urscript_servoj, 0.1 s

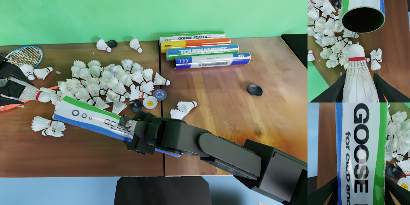R joints -19 17 64 -115 -19 8 52, 366 114 149, 27 76 -59, 96 -24 14, 64. L joints 57 -82 -51 117 56 -73 -62, 409 355 301, 27 -7 -96, -91 31 -28, 46. Torso joints 60. Base. Camera 221 24 562, 52 4 -85, 2 -100 -3
servoj([-0.3329, 0.2944, 1.1238, -2.0042, -0.3329, 0.1333, 0.9059]) # right
rq_move(93) # right
servoj([0.9901, -1.4241, -0.8940, 2.0416, 0.9756, -1.2739, -1.0781]) # left
rq_move(139) # left
set_torso([0.060])
set_base([0.000, 0.000, 0.0000])

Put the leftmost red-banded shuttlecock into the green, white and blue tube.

rq_move(133) # right
servoj([1.0270, -1.4270, -0.9102, 2.0961, 0.9889, -1.2513, -1.1030]) # left
rq_move(141) # left
set_base([0.000, 0.000, -0.0004])
